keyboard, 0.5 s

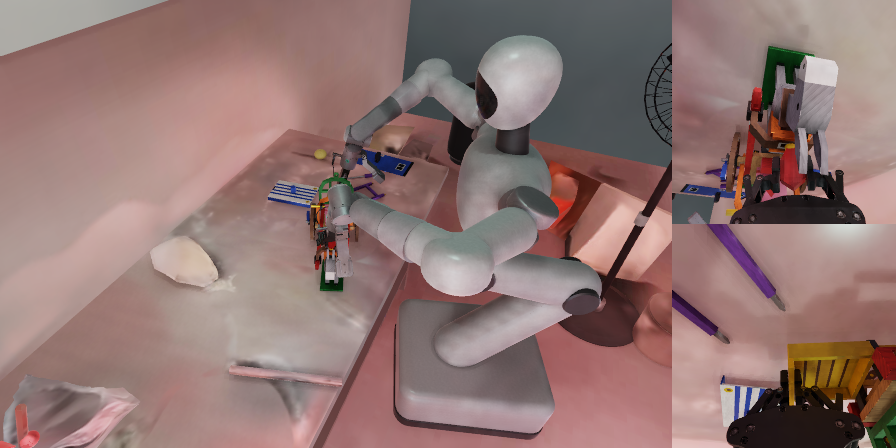R 4 948 1235, -26 97 3, -4 2 -100, 5. L -13 850 877, -10 91 41, -98 -1 -21, 25. Camera 1016, 0 66 75, 100 0 0

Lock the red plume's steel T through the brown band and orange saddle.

R> x5 L> d3 w1 q21 x25
